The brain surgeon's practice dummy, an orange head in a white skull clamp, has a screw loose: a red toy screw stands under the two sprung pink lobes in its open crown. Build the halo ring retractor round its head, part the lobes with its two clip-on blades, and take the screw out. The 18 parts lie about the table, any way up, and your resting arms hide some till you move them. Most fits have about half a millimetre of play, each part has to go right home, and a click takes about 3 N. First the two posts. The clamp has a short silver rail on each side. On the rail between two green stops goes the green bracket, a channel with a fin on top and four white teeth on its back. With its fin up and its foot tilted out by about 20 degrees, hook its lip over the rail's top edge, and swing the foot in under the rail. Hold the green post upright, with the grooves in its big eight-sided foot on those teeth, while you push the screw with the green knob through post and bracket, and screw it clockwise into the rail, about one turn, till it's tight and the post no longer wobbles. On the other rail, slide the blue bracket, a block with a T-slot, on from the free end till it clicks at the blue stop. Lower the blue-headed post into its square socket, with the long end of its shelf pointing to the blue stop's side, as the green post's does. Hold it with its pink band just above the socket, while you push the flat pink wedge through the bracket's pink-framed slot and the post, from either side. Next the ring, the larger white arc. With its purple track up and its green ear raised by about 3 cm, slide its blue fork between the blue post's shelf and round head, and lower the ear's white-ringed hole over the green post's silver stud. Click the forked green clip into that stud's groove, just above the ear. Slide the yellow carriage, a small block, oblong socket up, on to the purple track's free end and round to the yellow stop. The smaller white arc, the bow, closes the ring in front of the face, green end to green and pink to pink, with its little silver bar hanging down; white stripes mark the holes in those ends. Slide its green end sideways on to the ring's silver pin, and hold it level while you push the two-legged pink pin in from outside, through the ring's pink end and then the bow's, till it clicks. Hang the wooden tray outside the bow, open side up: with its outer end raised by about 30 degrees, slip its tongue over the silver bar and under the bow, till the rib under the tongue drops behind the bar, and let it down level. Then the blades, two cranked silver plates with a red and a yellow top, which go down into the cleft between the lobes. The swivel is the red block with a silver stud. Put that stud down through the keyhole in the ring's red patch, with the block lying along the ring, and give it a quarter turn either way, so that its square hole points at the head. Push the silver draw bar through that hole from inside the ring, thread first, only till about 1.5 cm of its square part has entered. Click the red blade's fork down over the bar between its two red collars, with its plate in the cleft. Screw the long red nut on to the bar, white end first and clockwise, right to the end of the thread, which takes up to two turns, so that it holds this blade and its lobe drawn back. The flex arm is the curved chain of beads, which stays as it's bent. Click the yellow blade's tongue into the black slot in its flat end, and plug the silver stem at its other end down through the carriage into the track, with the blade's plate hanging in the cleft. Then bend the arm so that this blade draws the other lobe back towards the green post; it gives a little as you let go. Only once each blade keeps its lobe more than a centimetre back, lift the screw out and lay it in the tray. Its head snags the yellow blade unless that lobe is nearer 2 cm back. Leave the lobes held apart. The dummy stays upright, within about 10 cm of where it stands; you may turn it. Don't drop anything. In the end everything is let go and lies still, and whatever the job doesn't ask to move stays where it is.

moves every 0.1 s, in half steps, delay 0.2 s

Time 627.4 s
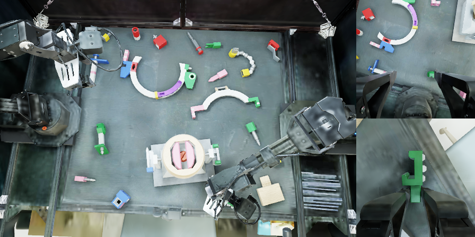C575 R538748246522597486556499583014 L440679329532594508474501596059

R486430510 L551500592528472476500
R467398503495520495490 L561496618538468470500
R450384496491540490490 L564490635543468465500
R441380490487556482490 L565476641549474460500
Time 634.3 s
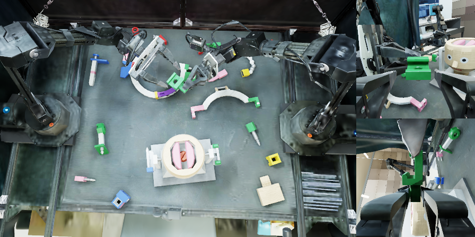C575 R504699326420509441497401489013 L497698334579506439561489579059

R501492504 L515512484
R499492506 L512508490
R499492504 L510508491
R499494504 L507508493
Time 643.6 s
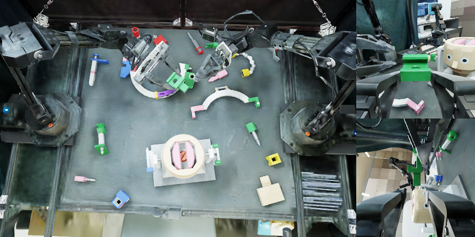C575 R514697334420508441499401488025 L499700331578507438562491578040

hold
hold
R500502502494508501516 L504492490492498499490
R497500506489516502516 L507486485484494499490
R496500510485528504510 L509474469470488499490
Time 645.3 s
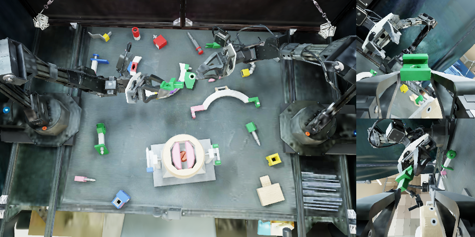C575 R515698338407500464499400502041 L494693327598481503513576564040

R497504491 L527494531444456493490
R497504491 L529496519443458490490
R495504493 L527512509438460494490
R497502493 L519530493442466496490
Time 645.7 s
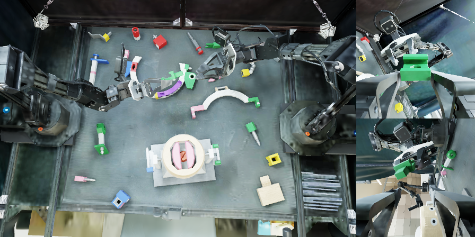C575 R515698338407500464499400502041 L496692333593483532502591541040

R499504496 L513536482445472499490
R498502498 L510534479460480499490
R498502498 L508530479471488501490
R499504496 L508520487486494502490
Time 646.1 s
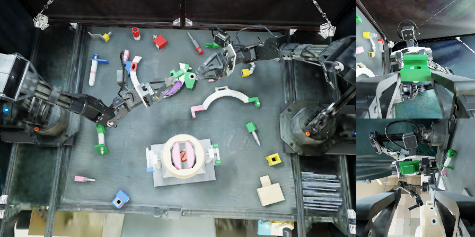C575 R514698338407500464499400502041 L497696333582497557500600504040

R498502498 L510510490
R498502498 L512508490
R498502498 L512506490
R498502498 L512506488504504501490
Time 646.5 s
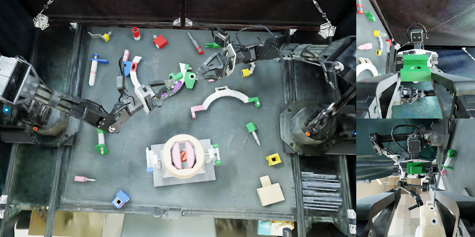C575 R514698338407500464499400502041 L497698333580502560500600497040

R498502498 L512506488504506501490
R498502498 L512504488504506501490
L512504488504504501490
L510504490
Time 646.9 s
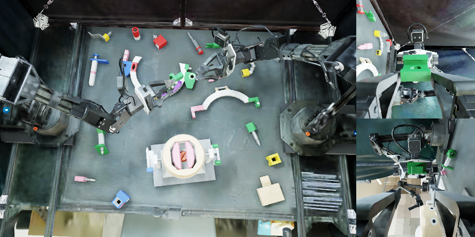C575 R514698337407500464499400502041 L497698333580502560500600497040

L510504490
L512504490504504503490
L512504490504504503490
L512502490504504501490
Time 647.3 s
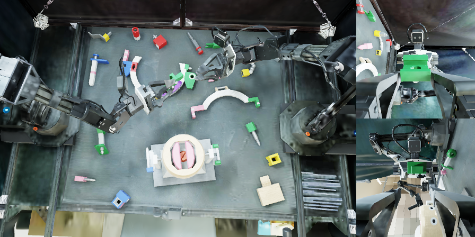C575 R514698337407500463499400502041 L497699333580502560500600497040

L510502490504504501490
L512502490504504501490
L512502490504504501490
L512502490504504501490
L510502490504504501490
L510502490504504501490
L510502491504504501490
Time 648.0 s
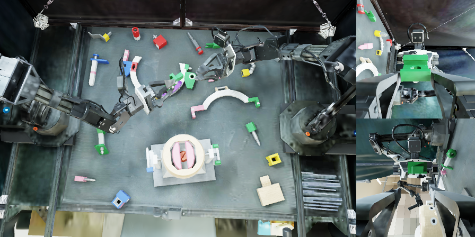C575 R514698337407500463499400502041 L497699333580502560500600497040

L510502491
L508502491
L507500493
L507500493
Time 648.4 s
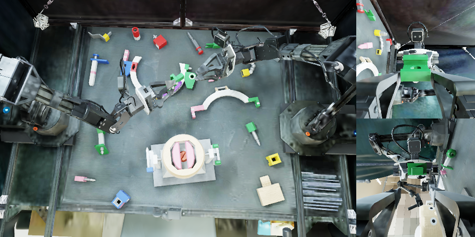C575 R514698337407500463499400502041 L497699332580502560500600497040

L507502493
R482502501 L507500493
R465502500500500502500 L507502493
R453502500 L507502493
R455500500499498504500 L507502493
R465496502 L507500493
R471494501 L507500493
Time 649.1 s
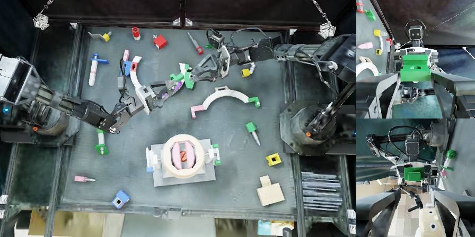C575 R508700337407500463499400503041 L497699332580502560500600497040

R474492498 L507502493
R476492496 L505502493
R478492496 L505502495
R480490497 L505502495
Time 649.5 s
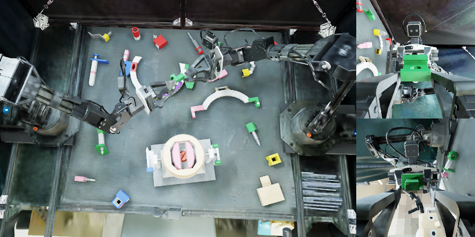C575 R505700337407499463499400503041 L497699332580501560500600497040

R480490497 L505502495
R482492497 L505502495
R488492498 L505502495
R492492501 L505502495
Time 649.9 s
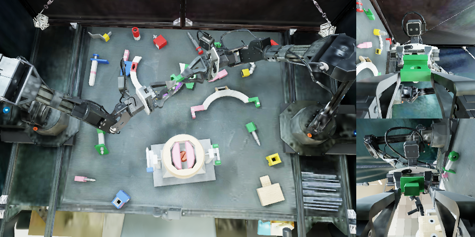C575 R502700336407499463499400503041 L498699332580501559500600497040

R494490501 L503500496
R495490503
R496492501
R496492501
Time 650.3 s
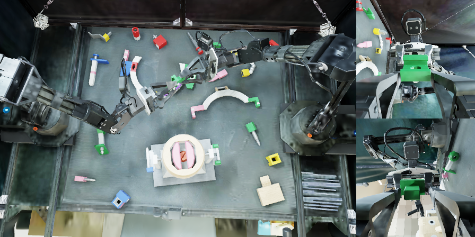C575 R501700335407499463499400503041 L498699331581501559500600498040

R496492501
R496490501
R496490501
R496492501
R498496502
R500496500
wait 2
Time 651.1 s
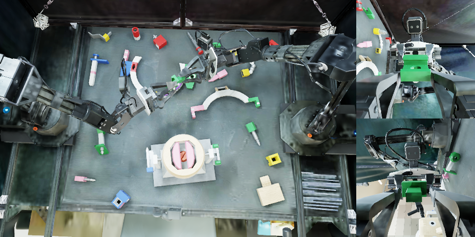C575 R501700336407499463500400503041 L498699331581501559500600498040

R500496498500500500460
R500496498500500500460
R500498500500500500473
R500498498500500500480
R500498498500500500480
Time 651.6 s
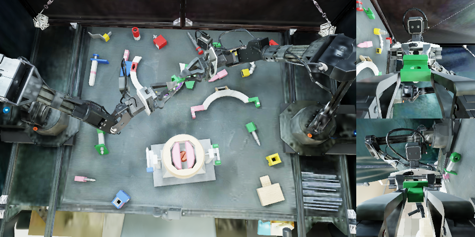C575 R501700336407499463500400503022 L498699331581502559500600498040

R500498498500500498480
hold
hold
hold
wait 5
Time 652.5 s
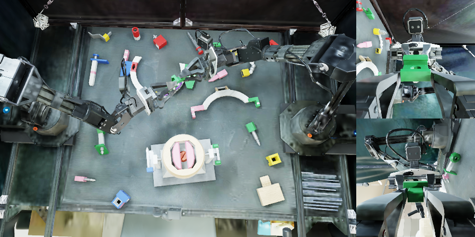C575 R501699336407499463500400502022 L498699331581501559500600498040

hold
L500502500500500500514
L500502500500500500512
L500502500500500500510
hold
L500504502
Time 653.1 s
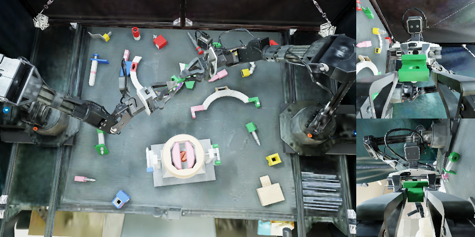C575 R501700335407500463499400503022 L498699331581501559500600499050

hold
L498502502
L498502502
L497504504
L498502502
L498502502
L498504502
hold
L498504502
L498502502
L498504502
hold
L496502499
L492502497
L485504491
L480504486
L461504477
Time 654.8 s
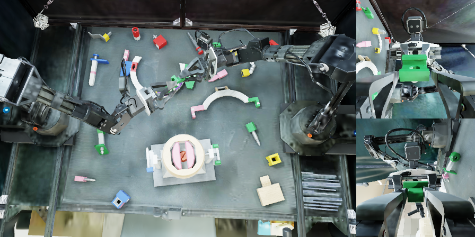C575 R501699335407499463499400503022 L498698331581500559500600499050

L445502466
L447502469
L456502474
L471504493
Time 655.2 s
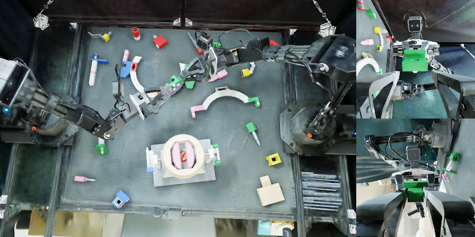C575 R501699335407499463499400503022 L492698325581500558501600498050

L482506501
L489506506
L491504505
L491504505
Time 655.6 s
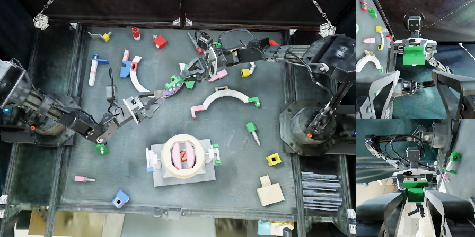C575 R501699335407499463499400503022 L489698323581500558501600498050

L491506505
L491506505
L491506505
L491506505
L491506505
L493504503
L496502501
hold
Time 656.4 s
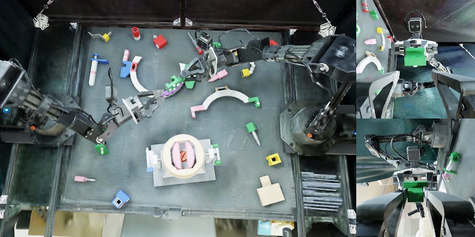C575 R501699335407499463500400503022 L488699324581501559500600498050

hold
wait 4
L513498494499508506500
L525500486498514510500
L550494466497530518500
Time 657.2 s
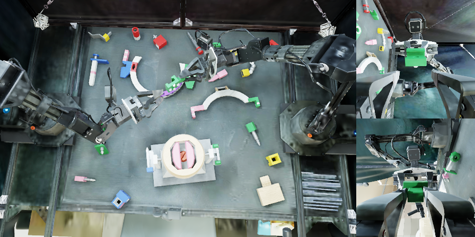C575 R501699335407499463500400503022 L488699324581501558500600498050

L568486457498542524500
L571468443504554527500
L566456436511562528500
L545450439519564530500
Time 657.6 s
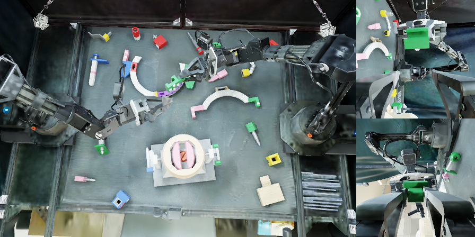C575 R501699335407499463500400503021 L496699316590513541486599500050

L527446446526562529500
L503446460534558526500
L489450472538556525500
L469454489542554525500
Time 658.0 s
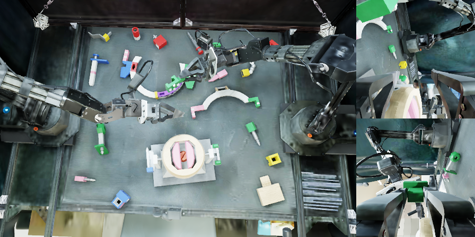C575 R501699335407499463500400503021 L502694305595529506470593521050

L457458505546550528500
R501492484502492500490 L437462524550546531500
R501484472502486500490 L427468538553542531500
R507462434506468499490 L409474556553536535500
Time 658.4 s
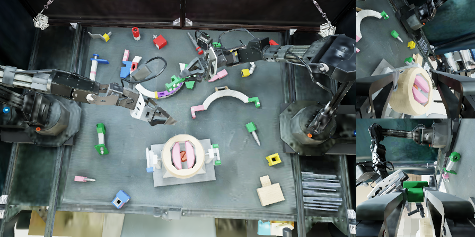C575 R501699335407500462499400503021 L496688301587547484468577554050

R510444404512454500490 L397476568552532537500
R525434376521438495490 L383474579550526541500
R539436367526432488490 L376474584548522543500
R556446374536432482490 L370472585544514542500
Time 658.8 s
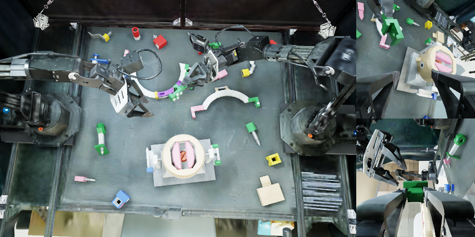C575 R503694324416503445497400499021 L479686308569570484472547583050

R566456387541436476490 L369468581539510543500
R574466413549446472490 L374468572532504540500
R576474434556456469490 L384468561524500537500
R575490450558462469490 L413474546516498527500
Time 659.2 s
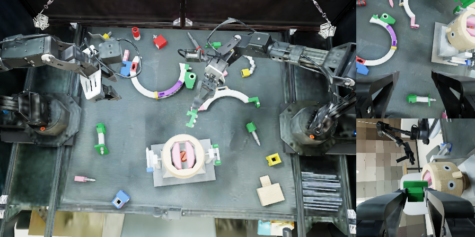C575 R513686304446526420488403477022 L455683321547588498475516596050

R570504457560466470490 L440478532511496518500
R566536448560464468490 L472484520505496509500
R561560437561462466490 L492488511
R555572438562462470490 L503490509
